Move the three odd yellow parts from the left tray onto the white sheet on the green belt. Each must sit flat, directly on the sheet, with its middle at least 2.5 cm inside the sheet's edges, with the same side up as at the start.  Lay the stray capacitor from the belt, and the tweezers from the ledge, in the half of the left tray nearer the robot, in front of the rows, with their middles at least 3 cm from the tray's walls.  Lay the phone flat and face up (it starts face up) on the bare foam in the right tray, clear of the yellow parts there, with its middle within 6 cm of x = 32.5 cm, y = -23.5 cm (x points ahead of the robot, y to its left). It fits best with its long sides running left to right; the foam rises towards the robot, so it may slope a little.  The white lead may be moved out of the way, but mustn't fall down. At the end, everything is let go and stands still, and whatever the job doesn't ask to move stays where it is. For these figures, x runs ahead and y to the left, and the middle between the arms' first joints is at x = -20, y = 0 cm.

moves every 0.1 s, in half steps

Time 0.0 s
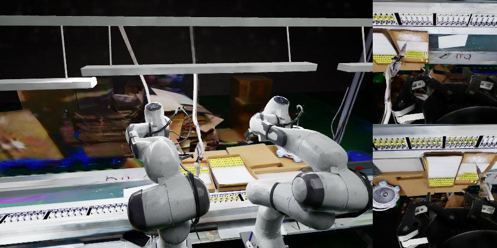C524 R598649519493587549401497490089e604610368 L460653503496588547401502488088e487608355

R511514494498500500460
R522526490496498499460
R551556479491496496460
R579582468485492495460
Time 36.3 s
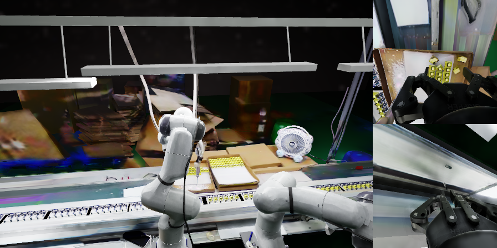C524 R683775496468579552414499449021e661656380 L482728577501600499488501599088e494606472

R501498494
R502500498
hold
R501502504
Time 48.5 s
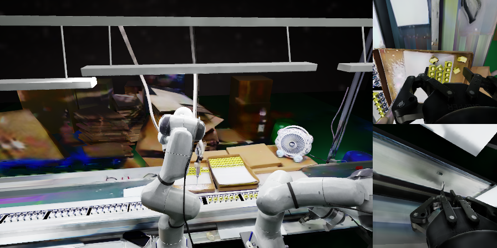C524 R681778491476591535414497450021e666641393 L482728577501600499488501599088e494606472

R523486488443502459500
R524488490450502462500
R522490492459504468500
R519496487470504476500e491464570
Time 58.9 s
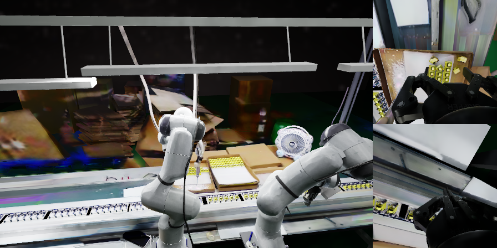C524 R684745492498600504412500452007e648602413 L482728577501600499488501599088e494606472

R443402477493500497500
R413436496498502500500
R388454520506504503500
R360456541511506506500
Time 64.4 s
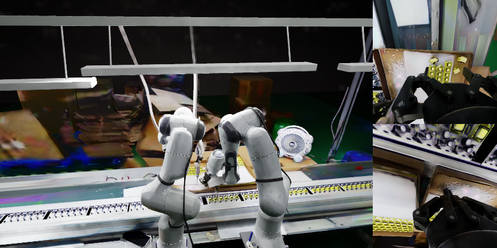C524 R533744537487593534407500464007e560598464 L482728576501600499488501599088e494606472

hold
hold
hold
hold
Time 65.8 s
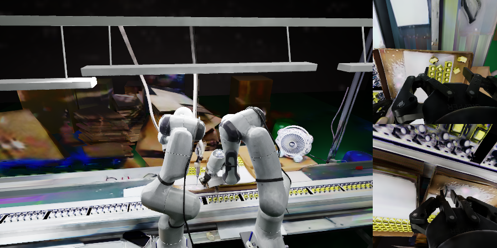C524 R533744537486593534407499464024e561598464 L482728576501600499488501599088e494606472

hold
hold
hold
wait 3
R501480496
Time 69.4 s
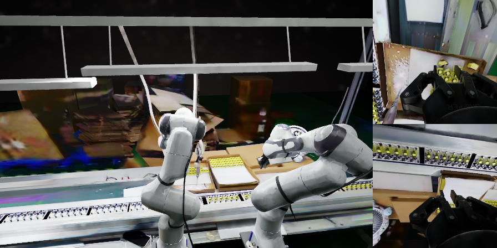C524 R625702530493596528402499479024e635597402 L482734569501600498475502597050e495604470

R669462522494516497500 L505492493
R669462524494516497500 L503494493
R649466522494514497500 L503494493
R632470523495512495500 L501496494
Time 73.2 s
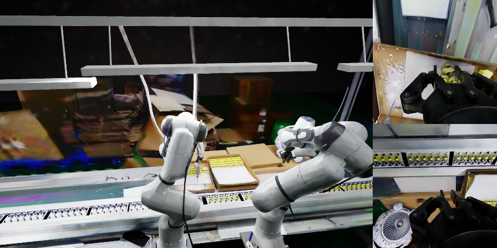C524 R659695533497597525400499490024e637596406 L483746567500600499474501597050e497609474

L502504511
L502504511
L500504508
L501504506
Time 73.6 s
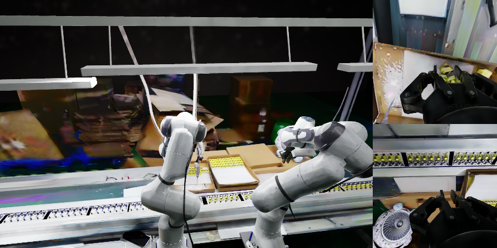C524 R659695533497597525400499490024e637596406 L483746568501600500474500597050e496609475

hold
hold
hold
L501498496
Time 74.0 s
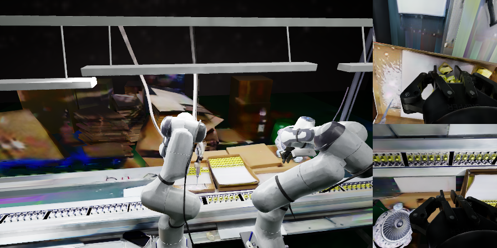C524 R659695533497597525400499490024e637596406 L483747569501600500474500597050e496610476

L501496496
L501496496
L501496496
L501496496
L501496496
L501496496500500500460
L501496496500500500460
L501498496500500500460
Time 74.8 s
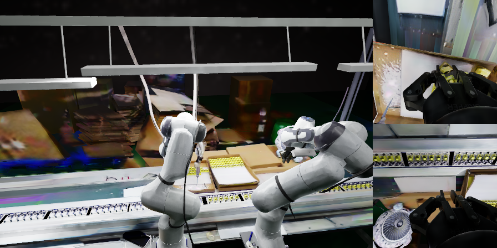C524 R659695533497597525401499490024e637596406 L483746569501600500474500597037e496610476

L500500492498500500463
L500500492500500500463
L499500494500500500463
L499500494
L499500494
L499500494
L499500494
L499500494
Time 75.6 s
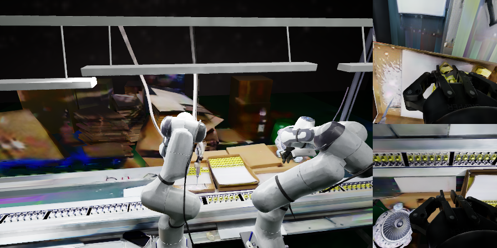C524 R660695533497597525401500490024e637596406 L483746569501600500474500597037e496609476

L499500494
hold
hold
hold
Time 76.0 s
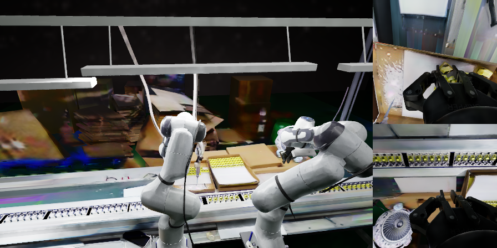C524 R660695533497597525401500490024e637596406 L483746568501600499474501597037e496609475

hold
L499500504
L499500504
L499500504
L499500504
L501500504
L501500504
L501500504
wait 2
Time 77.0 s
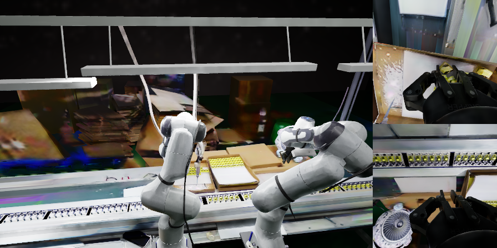C524 R660695533497597525401500490024e637596406 L483746568501600500474500597037e496609475

hold
L500486500
L500474500
L500454498
L499438496
L478416477
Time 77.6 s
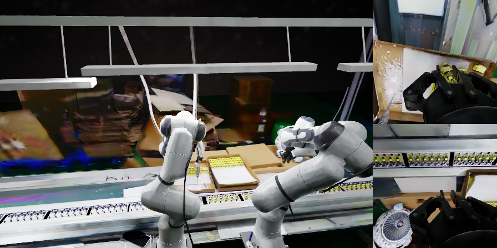C524 R660695533497597525400500490024e637596406 L484742570502600502474498597037e495607473

L457402459
L410422428493500503490
L373446405493500503490
L347478394493502503490
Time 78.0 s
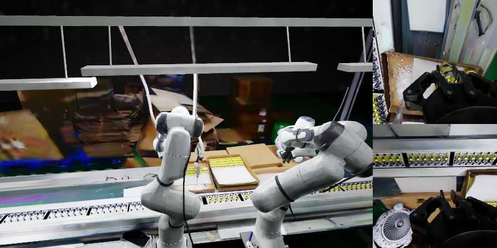C524 R660695533497597525400500490024e637596406 L475732565502600502474498596037e491600467

L335498392493502503490
L333512405
L334520418
L336526428
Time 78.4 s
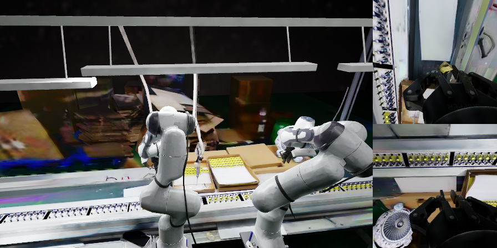C524 R660695533497597525400500490024e637596406 L446735548502600500474501597037e481596463

L337528437
L338532441
L337538447
L365560460
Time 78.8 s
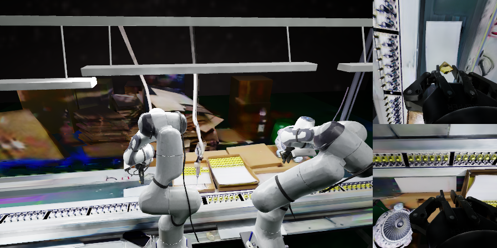C524 R660695533497597525400500490024e637596406 L424738538500600499475501597037e473597463

L393578474
L437586498
L468586516
L487572528
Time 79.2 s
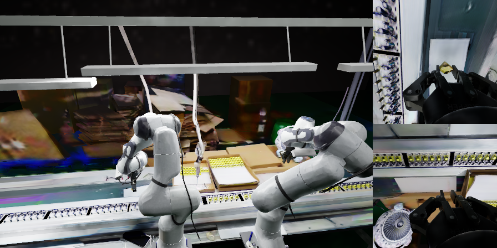C524 R660695533497597525400500490024e637596406 L411748531500600499475501597037e466602467

L492558531
L491542527
L487532524
L486526522
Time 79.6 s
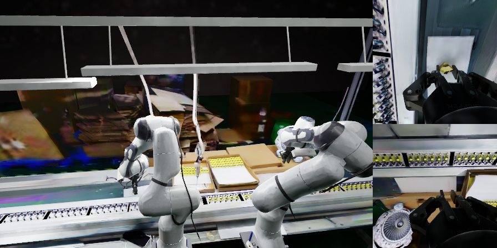C524 R660695533497597525400500490024e637596406 L412756532500600499475501597037e465606472

L486522520
L486518520
L486514520
L488512520
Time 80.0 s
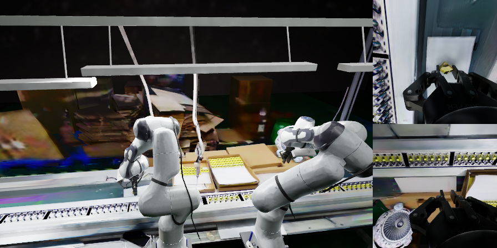C524 R660695533497597525400500490024e637596406 L412757532500600499475501597037e465607473

L488510520
L488510520
L489510516
L492508511
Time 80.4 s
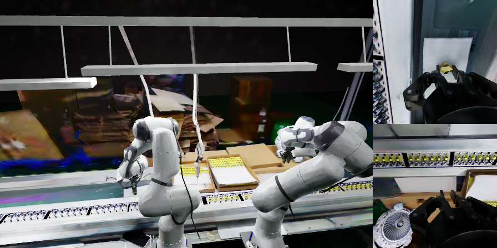C524 R660695533497597525400500490024e637596406 L410758534500600500475500597037e464609474

L497506504
hold
L504498499
L505496497
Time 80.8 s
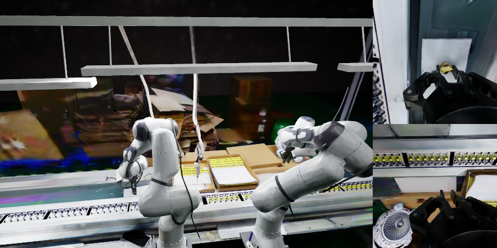C524 R660695533497597525400500490024e637596406 L410759535500600500475500597037e463610475

L505494497
L505496497
L505494497
L503494496
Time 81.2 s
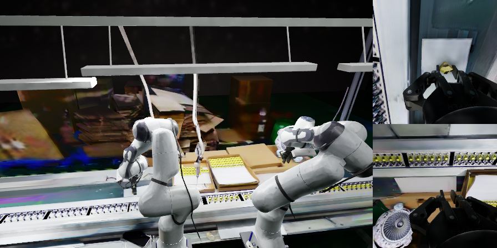C524 R660695533497597525400500490024e637596406 L410759535500600499475501597037e463610475

L502494498
L502494498
L502494498500500498514
L502494498500500500513
L500496498500500500513
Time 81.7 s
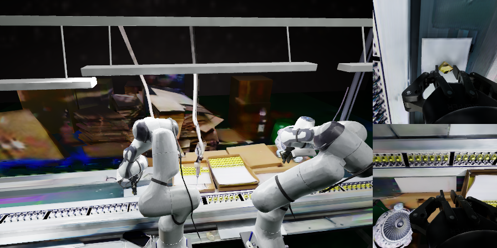C524 R660695533497597525400500490024e637596406 L410758535501600499475501597046e463609474

L500498498500500500508
hold
L501500496
L501500496
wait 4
L501482496
L501464496
L494440501500490500484
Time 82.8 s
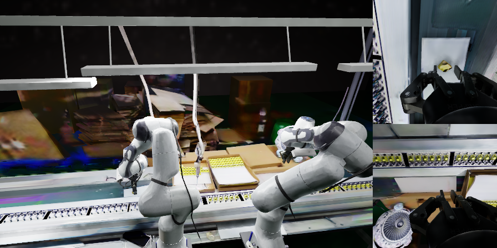C524 R660695533497597525400500490024e637596406 L411756535502600500474500597050e464608473

L485420505500482502484
L480432508500460502485
L479454512497444504500
L476478518495432503500
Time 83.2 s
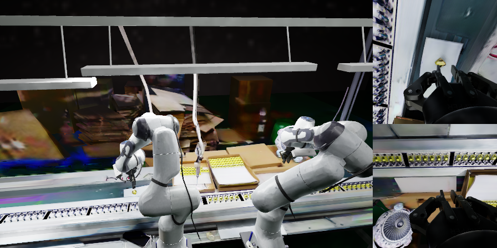C524 R660695533497597525400500490024e637596406 L408746536503600502455500589034e465604469

L471496523495426505500
L465504532495424505500
L460510539497422506500
L457514545497422504500
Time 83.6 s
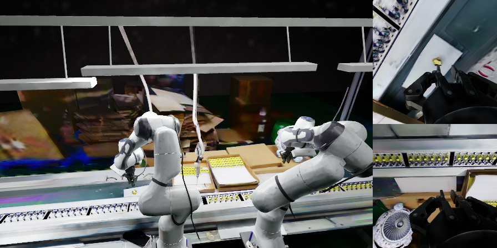C524 R660695533497597525400500490024e637596406 L405744538503600501424501565034e466604470

L455518546497420504500
L452520548495420503500
L452518548495420505500
L454518550497424506500
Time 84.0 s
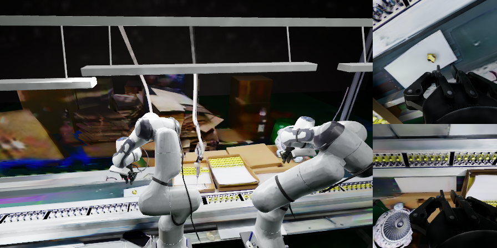C524 R660695533497597525400500490024e637596406 L401744541503600501406503533034e466608473

L456518549497426506500
L459518543497434506500
L462518540497442506500
L467516534497456506500
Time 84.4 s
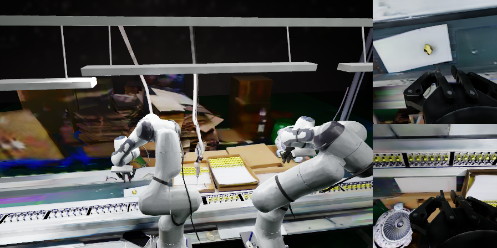C524 R660695533497597525400500490024e637596406 L397744545503600502400503499034e466612477

L474516530497468506500
L481514525497480506500
L484514521497488506500
L486514518497494506500
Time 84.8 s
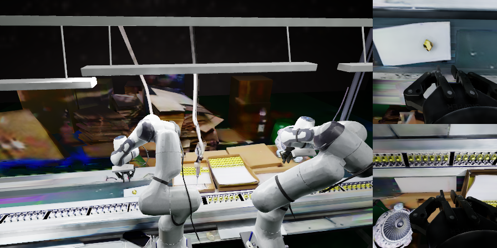C524 R660695533497597525400500490024e637596406 L395744546503600502401503487034e466614479

L486514518497496506500
L487514516497496506500
L489514514497498506500
L494512511
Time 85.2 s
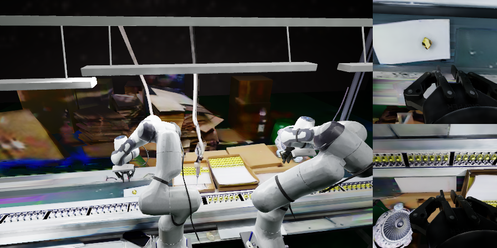C524 R660695533497597525400500490024e637596406 L394745548501600501401501485034e467615480

L495508505
L498502502
L498496498
L499494496
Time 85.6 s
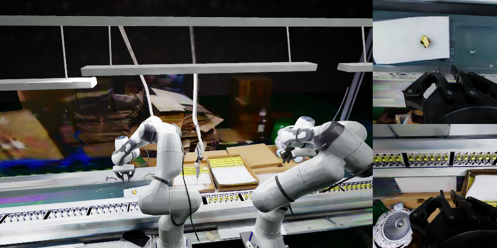C524 R660695533497597525400500490024e637596406 L393747549499600500401499485034e467617482

L503494496
L505496497
L504496499
L504496499
L504496499
L504496499
L504496499
L504496499
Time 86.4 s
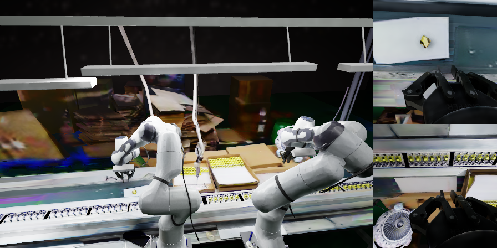C524 R660695533497597525400500490024e637596406 L393746549500600500401500485034e467617482

L505498497
L503500496
L503502496
L503502494
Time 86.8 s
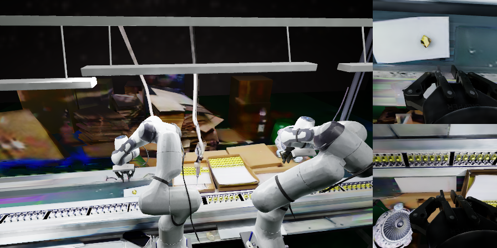C524 R660695533497597525400500490024e637596406 L393746549500600501401500485034e467617481

L503502496
L501500496
hold
hold
